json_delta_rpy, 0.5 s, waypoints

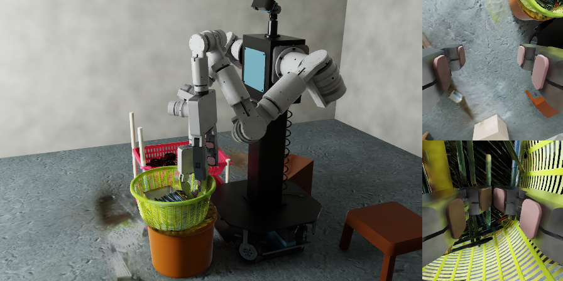R 386 13 334, 2 0 -100, -98 -18 -2, 16. L 459 415 673, -5 1 -100, -69 -73 3, 102. Camera 901 1675 1273, -32 -88 -34, -94 34 0

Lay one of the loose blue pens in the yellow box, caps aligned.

{"right": {"position": {"x": -4.6, "y": 7.6, "z": 26.9}, "rotation": {"roll": 0.0, "pitch": 0.3, "yaw": 0.1}, "grip": 0.15}, "left": {"position": {"x": 0.3, "y": -1.9, "z": 1.0}, "rotation": {"roll": 0.0, "pitch": 0.1, "yaw": 0.0}}}
